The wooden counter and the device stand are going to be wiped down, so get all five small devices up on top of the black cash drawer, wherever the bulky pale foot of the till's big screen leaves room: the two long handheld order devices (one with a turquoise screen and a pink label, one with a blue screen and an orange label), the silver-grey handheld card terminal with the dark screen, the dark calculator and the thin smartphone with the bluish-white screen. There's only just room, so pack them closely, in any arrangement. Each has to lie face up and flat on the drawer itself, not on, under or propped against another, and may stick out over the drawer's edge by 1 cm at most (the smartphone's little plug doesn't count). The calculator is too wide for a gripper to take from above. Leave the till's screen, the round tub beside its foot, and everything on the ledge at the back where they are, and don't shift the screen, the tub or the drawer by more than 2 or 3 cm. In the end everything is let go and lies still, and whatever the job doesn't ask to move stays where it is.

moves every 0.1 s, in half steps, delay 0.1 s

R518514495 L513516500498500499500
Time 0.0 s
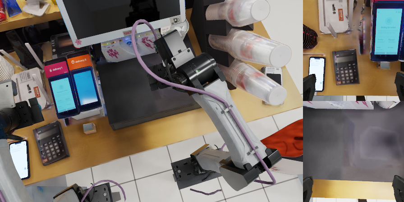C570 R514665332485587547595500530089 L407666300486588545596500529090

R537528491502500501500 L523532499494500498500
R570554479504502501500 L546564496490500497500
R593564473510502503500 L559580492490498497500
R598574471516500503500 L571598489490496499500
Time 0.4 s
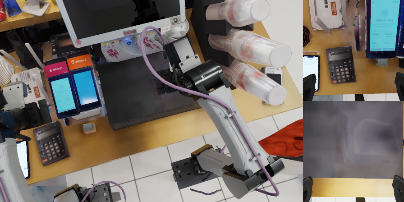C570 R522672330488588546596499527089 L412674301490591541597499526090

R593576473518498502500 L575606491490494499500
R579578477521494500500 L567604494492490499500
R573578482521494499500 L558598498496488501500
R569578482522494497500 L535580507499486502500
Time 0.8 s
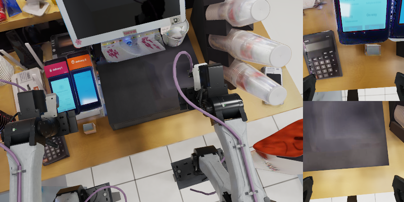C570 R541688323492586551598498518089 L427694297493595531598500522090

R566578484522494497500 L521566513504486501500
R563576487523494495500 L498546525506488502500
R561576488523494493500 L486538531506490502500
R557570491521492494500 L479524533503494503500
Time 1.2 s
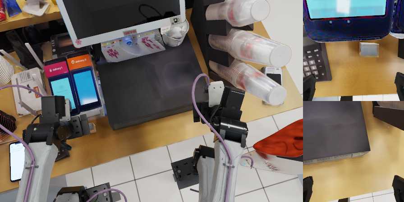C570 R555703317499582558599495509089 L431705298493595530597499525090

R554564495521492494500 L477514531503496503500
R560556496521492494500 L479506519
R566554498521492494500 L484500510
R576550499520492496500 L491496503
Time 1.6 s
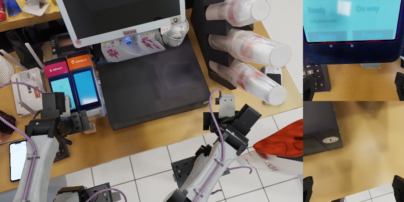C570 R567716313505579561600494500089 L430708303492595531596499526090

R582544501522492497500 L491498501
R595524512527492496500 L492498499
R608510523530492493500 L492498499
R628486546533492490500 L492498499
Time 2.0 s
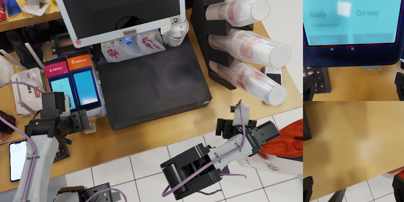C570 R582727310504577563600500494089 L429708303492594532596499526090

R651464566536492486500 L494498498
R663448589537494485500 L496496499
R659448598535496490500 L498496499
R641458609530498497500
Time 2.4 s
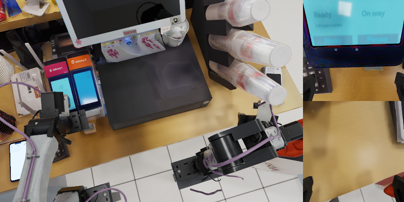C570 R605726318505570571600499494089 L429708303491594532596500527090

R626468617528498503500
R597486616523498507500
R577500607518500508500
R548508585514502509500
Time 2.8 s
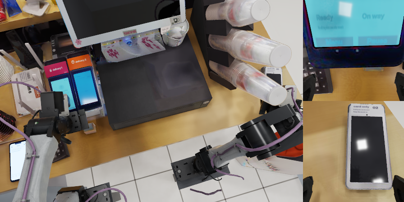C570 R627724335506562578600496495089 L428707303491594532596500527090

R531510567510502508500
R516502541508502507500
R510498522506502506500
R505496512504500506500
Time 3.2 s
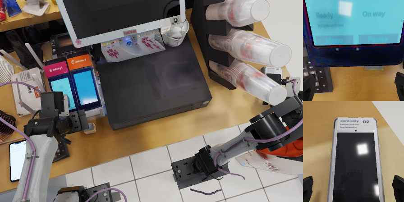C570 R632726343506559580600498494089 L428707303491595531596500527090

R501498509
R499498508
R498500508503498505500
R496502507503498505500
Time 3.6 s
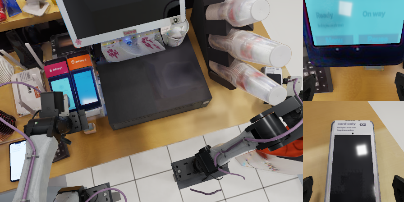C570 R633726344507559581600498493089 L428707303491595531596500527090

R494500506
R492500504
R494498504
R497498503
